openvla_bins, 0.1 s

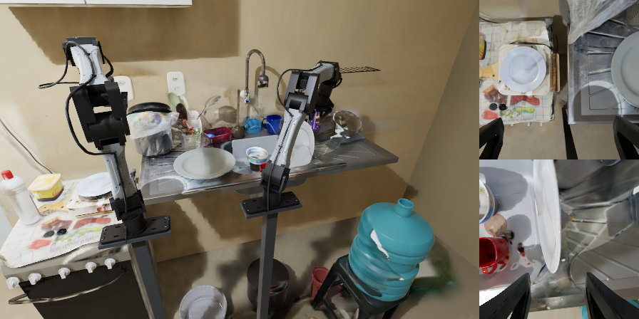R 354 -196 1156, -3 63 77, 98 -13 14, 50. L -449 -160 853, -13 55 83, 96 -13 24, 98. Camera 608, 0 -86 -50

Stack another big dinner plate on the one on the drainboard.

129 130 128 127 129 128 129 128 128 128 128 128 128 255
